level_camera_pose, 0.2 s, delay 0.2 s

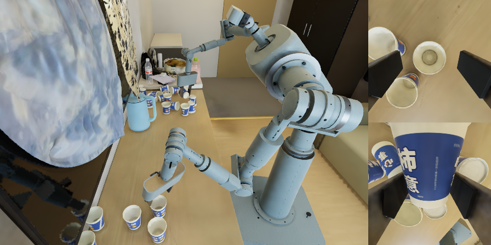R 8 698 1397, -10 99 8, 86 5 52, 57. L -101 683 494, -23 94 25, 74 0 67, 83. Camera 813, 0 57 83, 100 0 0
R502674599490599508586505552057 L475671373477594525574500567083

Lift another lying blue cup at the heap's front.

R501670600489599508573503568054 L475671372477594525574500567083
